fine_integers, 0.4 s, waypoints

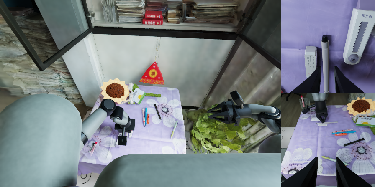R 386 -252 227, 15 91 -38, 99 -16 0, 26. L 415 140 22, 7 0 -100, 6 100 0, 20. Base. Camera 63 62 692, 70 -1 -72, -1 -100 0
38620,-25212,22709,-16328,-13871,-10895,2593,41465,13968,2202,965,30667,4,1959,0,0,0

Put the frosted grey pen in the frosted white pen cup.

38607,-25195,22696,-16328,-13871,-10890,2592,41372,13980,1421,982,30693,8,2086,-2,1,-2
